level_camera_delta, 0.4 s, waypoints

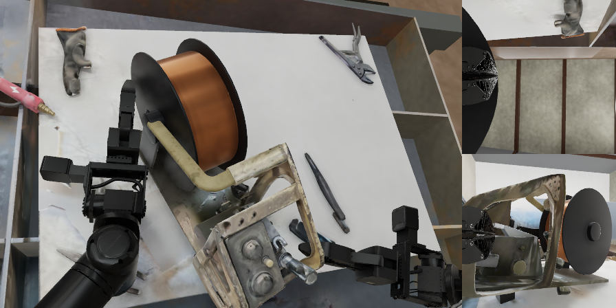R 316 672 130, -98 6 21, 6 100 0, 0. L -21 699 435, -3 5 100, -1 -100 5, 0. Camera 850, 24 89 39, 97 -26 0

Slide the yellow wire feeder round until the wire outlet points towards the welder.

R497500493499502501500 L511499503500504499500
